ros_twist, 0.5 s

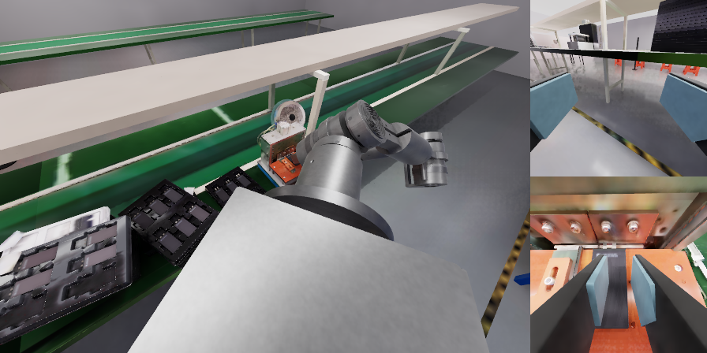R 151 -762 141, 59 -38 -71, -55 -84 -1, 21. L 330 399 -24, 100 0 -2, 0 -100 1, 82. Base. Head -67 50. Camera 38 -57 784, 24 -60 -76, -92 -39 1

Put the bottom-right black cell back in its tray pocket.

right_twist: {linear: {x: 0.013, y: 0.006, z: 0.011}, angular: {x: 0.00, y: 0.02, z: 0.00}}
right_gripper: {position: 0.046}
left_twist: {linear: {x: 0.000, y: 0.000, z: 0.000}, angular: {x: 0.00, y: 0.00, z: 0.00}}
left_gripper: {position: 0.082}
cmd_vel: {linear: {x: 0.000, y: 0.000}, angular: {z: 0.000}}
head: {pan: 0.00, tilt: 0.00}
